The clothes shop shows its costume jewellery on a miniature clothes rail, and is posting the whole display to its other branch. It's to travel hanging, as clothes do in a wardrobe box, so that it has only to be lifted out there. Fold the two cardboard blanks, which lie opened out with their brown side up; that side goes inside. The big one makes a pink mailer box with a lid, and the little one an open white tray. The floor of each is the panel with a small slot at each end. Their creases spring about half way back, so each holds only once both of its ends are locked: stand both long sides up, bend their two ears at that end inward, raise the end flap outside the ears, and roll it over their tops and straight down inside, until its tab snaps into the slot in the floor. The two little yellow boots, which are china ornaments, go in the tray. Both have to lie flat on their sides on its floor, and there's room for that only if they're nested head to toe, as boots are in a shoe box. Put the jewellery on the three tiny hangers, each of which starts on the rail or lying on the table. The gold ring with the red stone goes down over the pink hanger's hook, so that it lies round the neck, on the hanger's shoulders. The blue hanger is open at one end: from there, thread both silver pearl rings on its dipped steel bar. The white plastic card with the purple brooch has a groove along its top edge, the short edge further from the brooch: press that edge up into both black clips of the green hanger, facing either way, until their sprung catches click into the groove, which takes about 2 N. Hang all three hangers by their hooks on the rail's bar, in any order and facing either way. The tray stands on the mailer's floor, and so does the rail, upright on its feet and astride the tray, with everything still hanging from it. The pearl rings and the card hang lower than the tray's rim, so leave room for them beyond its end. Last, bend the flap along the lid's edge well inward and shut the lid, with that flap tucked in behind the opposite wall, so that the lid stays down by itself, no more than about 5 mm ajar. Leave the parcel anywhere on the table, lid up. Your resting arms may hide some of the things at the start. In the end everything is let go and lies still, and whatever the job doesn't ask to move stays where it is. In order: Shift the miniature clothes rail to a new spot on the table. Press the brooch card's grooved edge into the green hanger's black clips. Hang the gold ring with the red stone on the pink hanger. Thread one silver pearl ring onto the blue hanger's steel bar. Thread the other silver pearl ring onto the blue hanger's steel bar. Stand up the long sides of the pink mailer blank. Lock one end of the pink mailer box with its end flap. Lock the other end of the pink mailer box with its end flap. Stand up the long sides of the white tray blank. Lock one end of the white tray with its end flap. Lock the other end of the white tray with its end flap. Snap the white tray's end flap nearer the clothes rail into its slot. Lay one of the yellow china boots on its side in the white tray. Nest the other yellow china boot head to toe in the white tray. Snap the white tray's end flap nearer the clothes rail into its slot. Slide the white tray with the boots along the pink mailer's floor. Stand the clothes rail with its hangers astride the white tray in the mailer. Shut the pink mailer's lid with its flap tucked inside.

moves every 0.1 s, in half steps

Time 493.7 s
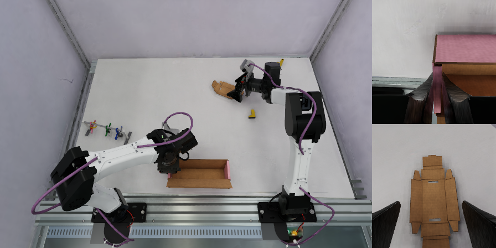C560 R543726426417531547550501587084 L478725327495597525600505499009

L494466561519494495492
L499466557519494495492
L498466555519492495492
L499466553521492496492
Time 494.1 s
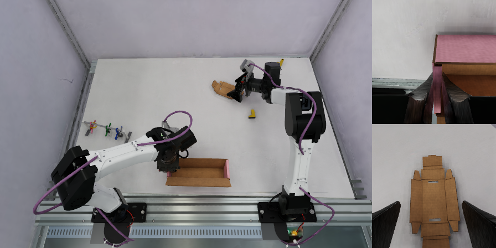C560 R543726426417531547550501587084 L478725328495597524600505498009

L499466553521492496492
L499466553521490496492
L500468548519492495492
L504472537516494496492
